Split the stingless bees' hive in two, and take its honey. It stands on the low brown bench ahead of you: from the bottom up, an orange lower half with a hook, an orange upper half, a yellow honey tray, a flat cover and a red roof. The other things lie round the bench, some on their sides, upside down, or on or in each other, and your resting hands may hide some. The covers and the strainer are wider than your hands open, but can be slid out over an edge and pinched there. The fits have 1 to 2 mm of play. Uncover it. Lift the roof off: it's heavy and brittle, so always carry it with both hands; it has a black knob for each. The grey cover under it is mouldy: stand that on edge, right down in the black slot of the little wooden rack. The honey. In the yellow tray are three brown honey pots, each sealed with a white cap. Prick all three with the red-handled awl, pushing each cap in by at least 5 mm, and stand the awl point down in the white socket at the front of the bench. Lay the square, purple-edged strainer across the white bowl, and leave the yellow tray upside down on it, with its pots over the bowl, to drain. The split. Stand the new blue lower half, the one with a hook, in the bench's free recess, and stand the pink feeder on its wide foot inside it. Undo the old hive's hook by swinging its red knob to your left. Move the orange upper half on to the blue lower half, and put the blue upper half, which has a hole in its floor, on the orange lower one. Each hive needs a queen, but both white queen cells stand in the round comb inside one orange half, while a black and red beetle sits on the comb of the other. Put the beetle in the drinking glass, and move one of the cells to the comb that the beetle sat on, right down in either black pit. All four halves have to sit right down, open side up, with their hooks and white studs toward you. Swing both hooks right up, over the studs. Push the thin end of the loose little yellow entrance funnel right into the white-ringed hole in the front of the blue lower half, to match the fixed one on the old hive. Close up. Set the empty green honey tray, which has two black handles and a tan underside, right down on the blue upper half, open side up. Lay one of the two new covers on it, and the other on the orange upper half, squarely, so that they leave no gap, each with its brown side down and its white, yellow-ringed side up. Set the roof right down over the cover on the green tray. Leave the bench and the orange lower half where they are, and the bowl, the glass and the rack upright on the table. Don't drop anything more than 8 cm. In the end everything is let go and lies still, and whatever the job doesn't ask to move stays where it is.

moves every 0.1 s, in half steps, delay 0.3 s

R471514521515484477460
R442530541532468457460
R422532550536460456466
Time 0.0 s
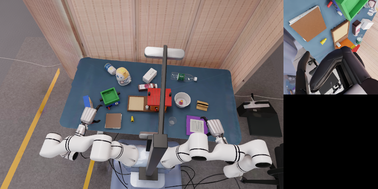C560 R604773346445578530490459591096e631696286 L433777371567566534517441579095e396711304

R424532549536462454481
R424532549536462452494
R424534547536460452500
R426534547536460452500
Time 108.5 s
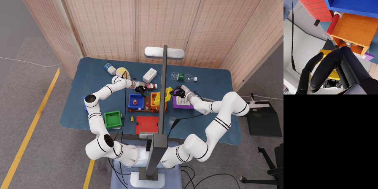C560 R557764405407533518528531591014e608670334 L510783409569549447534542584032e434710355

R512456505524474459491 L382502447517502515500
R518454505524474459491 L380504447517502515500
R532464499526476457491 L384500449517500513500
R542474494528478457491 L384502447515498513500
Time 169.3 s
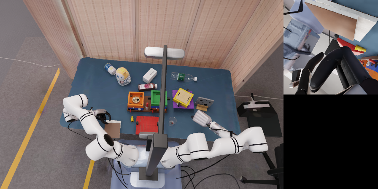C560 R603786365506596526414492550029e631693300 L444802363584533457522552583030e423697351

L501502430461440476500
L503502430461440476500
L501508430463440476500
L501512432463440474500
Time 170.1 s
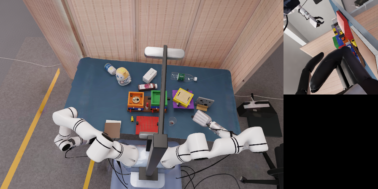C560 R603786365506596526414492550029e631693300 L443804338593494537488589544030e409709337

L506564494465444476500
L506564494465446478500
L514536507479470487500
L521512521496494496500
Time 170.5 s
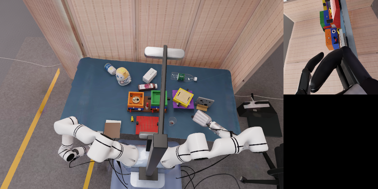C560 R603786365506596526414492550029e631693300 L443815335565495576493599513030e408721330

L513500521
L506500506
hold
hold
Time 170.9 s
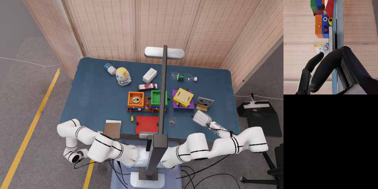C560 R603786365506596526414492550029e631693300 L445821337549500587499600500030e409726329

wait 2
L508500510
L515500517
L515498521500502498500
L509498512
L506500510
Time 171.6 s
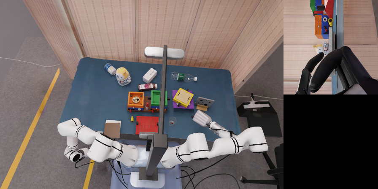C560 R603786365506596526414492550030e631693300 L446822338549501587499600500030e410725331

L507500512
L509500516
L509500514
L507500514
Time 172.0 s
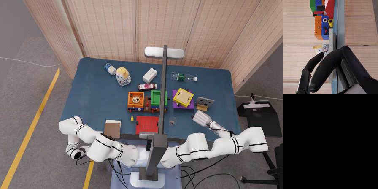C560 R603786365506596526414492550030e631693300 L448821341550500586500600499030e411725333

L504500510
L502498504502498500472
L502500502500498500472
L500500500
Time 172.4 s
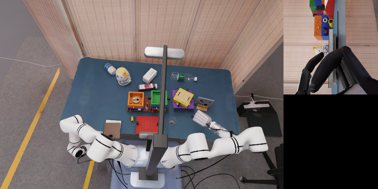C560 R603786365506596526414492550030e631693300 L449821343550500586500600500030e412724335

hold
hold
hold
hold
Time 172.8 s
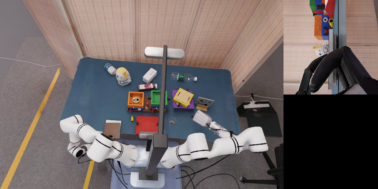C560 R603786365506596526414492550030e631693300 L450821344550500587500600500008e412724335

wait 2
L500480500
L500460500
L506436506498500496496
L515422511494500492496
L523398517491502488496
L525382519489502486496
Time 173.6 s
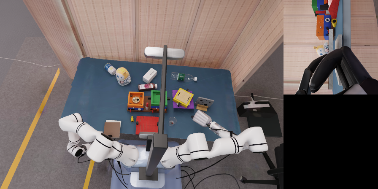C560 R603786365506596526414492550030e631693300 L450816343550501587501600498008e412719337

L527378519489500486496
L527378519489500488496
R453488514503500520495 L535398524492502490496
R405476528508500540495 L543418530494502490496
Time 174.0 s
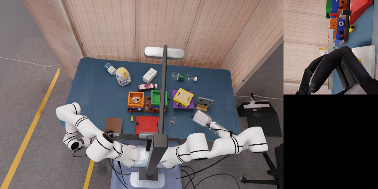C560 R603786365506596526414492550030e631693300 L455796346550504587510599490008e415702344

R379466535510498550500 L564446535494502490496
R383468535510498550500 L580464540494502490496
R383468535510498550500 L598482550489502488496
R385470535508498548500 L611492555489502484496
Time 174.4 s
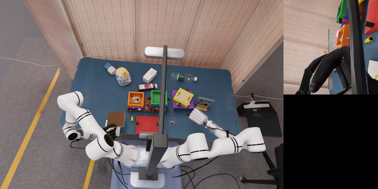C560 R591783369488595529417475549030e631698302 L463777351550507586518597482008e424684349

R385468535508498548500 L618496553489506484496e573494527
R385468535510498550500 L618496551489506484496
R385468535510498550500 L619494555491506486496
R383468535508500548500 L616496553489504486496
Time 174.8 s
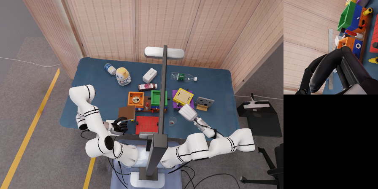C560 R566777376456583534431444545030e628714306 L482774361550511586526593473008e438679355

R401472528506500540500 L616496553491504484496
R421478522506498534500 L618496553491506484496
R445498522505500518500 L573496531496506490496
R457516520 L528496507502506496496
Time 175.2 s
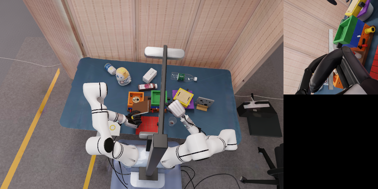C560 R543771383431561538453421541030e619734311 L505774373551514585535587465008e453678358

R478512511 L502500496
R494502502
hold
hold
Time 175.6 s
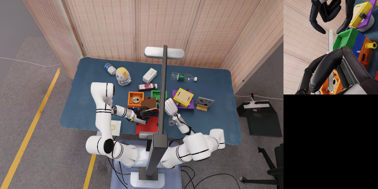C560 R532771387424552539462416539030e610743315 L517774378553514583539584461008e460680359

hold
R490506506498500500500
R484512511
R482514509498498498500
R490508504
R490506504
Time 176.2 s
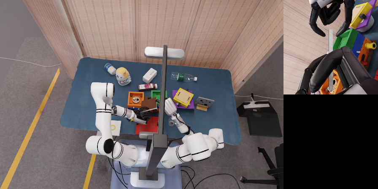C560 R531772387424552539462416539030e609744315 L517774378554514583539583461008e460680359

R490506504
R488506505
R490508504
R490508504
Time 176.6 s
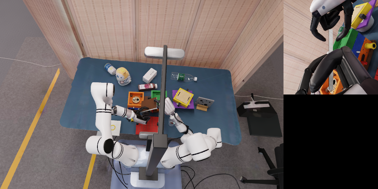C560 R528773389425553538461417539030e607745317 L517774378554514583539583461008e460680359

R490506504
R494504502
R496502500498498500472
R498500500498498500472
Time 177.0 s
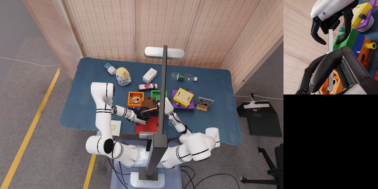C560 R527775390425553538461417539030e605746318 L517774378554514583539583461008e460680359

hold
hold
hold
hold
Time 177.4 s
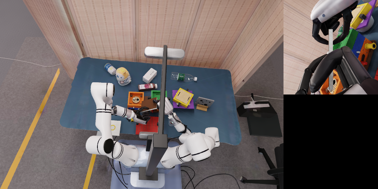C560 R526775390424553538461417539008e605746318 L517774378554514583539583461008e460680359

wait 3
L500502500500500500531
L500500500500500500531
L500500500500500500517
L500500500500500500505
hold
hold
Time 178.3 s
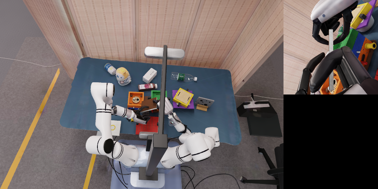C560 R526775390424554537461417540008e605746318 L517774378554514583539583461026e460680359

hold
L485496475
L468492449
L442498449502498504500
L426500459506498508500
L404502456509498512500
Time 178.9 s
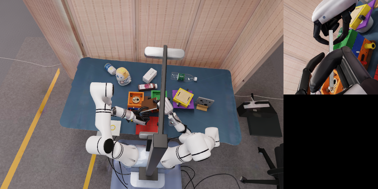C560 R526775390424554537461417540008e605746318 L515773375555513583538584462026e458680359

L392500449511498514500
R498488498478496507496 L384502447511498514500
R496474494457490514496 L384500447511498514500
R502474498447492516496 L388506449511496514500
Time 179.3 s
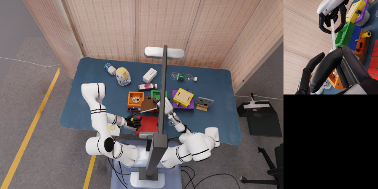C560 R526775390424553537461417540008e606745318 L499773364555510583532589467026e447679358

R504476500447494516496 L396514451511496512500
R502476498447496518496 L412536460511498512500
R502476500449498520496 L424554467511498512500
R502476500449500522496 L443582473511500512500
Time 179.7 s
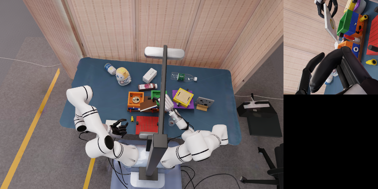C560 R525770388417553516466428561008e614736319 L477774353555507583523594476026e432680353

R506476502449502522496 L453604474511500512500
R508476504451502526496 L457614474511500512500
R510476504451504526496 L459616474513500511500
R514480505451506526496e513446511 L461616476513500511500
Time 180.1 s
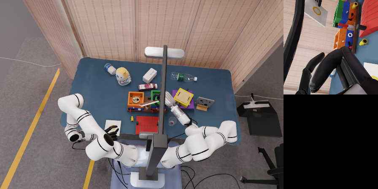C560 R525764388409541496475452584008e621724320 L462787347555505583514598485026e420693348

R516482507451506528496 L461618476513502511500
R520494509453508526496 L467598479510502510500
R522500507455510524496 L475580483510502508500
R520510505455514524496 L498542504506500504500
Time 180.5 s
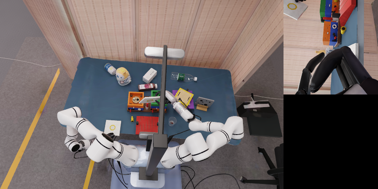C560 R527759388402517488485481597008e624714322 L452811342556502583504600495027e413713340

R518516505453516526496 L515514521
R514522503453518526496 L517500519
R514526505455518524496 L508500508
R508528502453520526496
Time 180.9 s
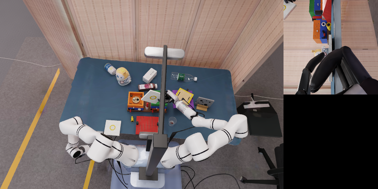C560 R531760390400494495494513599008e625708321 L449824341556501583499600500027e412725333

R506528502455524524496
R502528500455526522496
R502528502455528522496
R504528502457528522496
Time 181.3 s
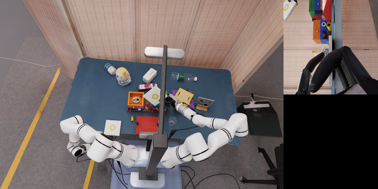C560 R534765391404477515503545589008e624706323 L450824342556500583499600500027e412725334

R504526502457528522496
R502526502457530520496
R502526502457530520496
R502528502457528520496
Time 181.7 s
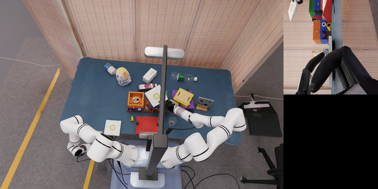C560 R534770391414471542509572569008e621703329 L450824343556500583500600500027e413725334

R504528504457528520496
R504526504455530518496
R502526504455530516496
R502526506457530514496
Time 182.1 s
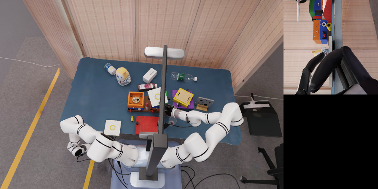C560 R535776391431476568508591540008e617699335 L450824343556500583500600500027e413725334

R504526506457530514496
R500530504474518509496
R498532502492504502496
R500524498
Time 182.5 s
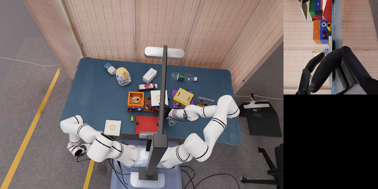C560 R536782392450495587502600507008e610692341 L450824343556500583500600500027e413725334

R500506500
hold
hold
hold
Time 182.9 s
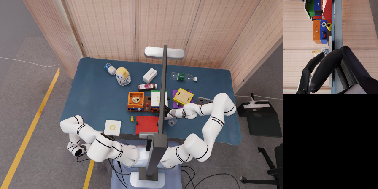C560 R536786393455501589500600499008e607692344 L450824343556500583500600500027e413725334

R500506500
R502510500
R500512498
R500512500
R500510500
R500504500500500502520
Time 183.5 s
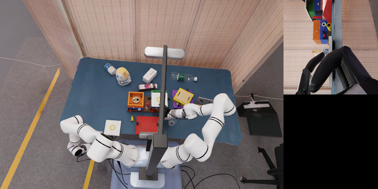C560 R536788393454501589500600499008e607693344 L450824343556500583500600500027e413725334

R498500500500500502520
R498500500500500500509
hold
hold
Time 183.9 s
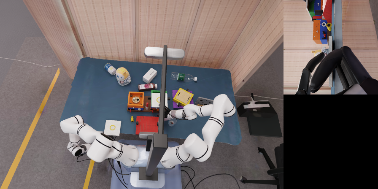C560 R536789393454501589500600499012e608695344 L450824343556500583500600500027e413725334

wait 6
R515500473
R528500447
R511520441480508503516
R486538447462516506516
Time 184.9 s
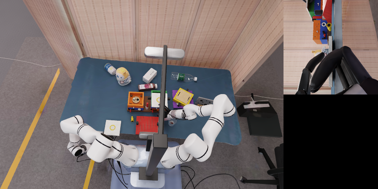C560 R536789392454501589500600499017e608695344 L450824343556500583500600500027e413725334

R481524467474510505508
R495508488494502500500
R504502500
hold
